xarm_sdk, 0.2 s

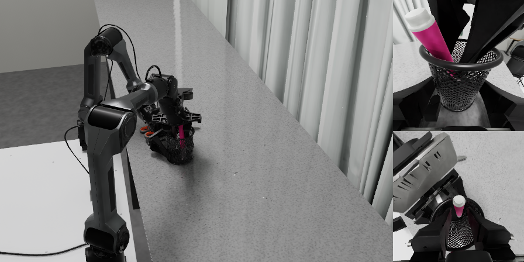R 258 8 82, 22 23 -95, 92 -38 12, 34. L 249 5 32, 35 -91 -23, -93 -36 1, 83. Camera 26 -1061 808, 21 81 -55, 97 -26 0
right.set_servo_cartesian([258.2, 7.8, 82.1, 172.6, -17.3, 69.5])
right.set_gripper_position(286)
left.set_servo_cartesian([248.7, 4.9, 32.2, 178.6, -76.6, -67.6])
left.set_gripper_position(710)

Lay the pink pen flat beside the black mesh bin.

right.set_gripper_position(0)
left.set_gripper_position(356)
